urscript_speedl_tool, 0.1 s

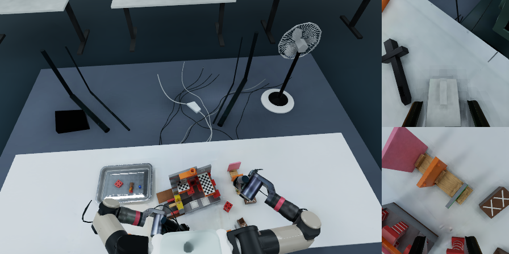R 269 1258 459, -3 94 34, 76 24 -60, 40. L -52 1398 211, 52 84 -15, -63 26 -73, 47. Camera 1426, -1 82 57, 100 2 0

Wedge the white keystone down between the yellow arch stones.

speedl(in_tool([0.000, 0.000, 0.000, 0.00, 0.00, 0.00]), a=5) # right
rq_move(49) # right
speedl(in_tool([0.000, 0.000, 0.000, 0.03, -0.05, -0.03]), a=5) # left
rq_move(231) # left
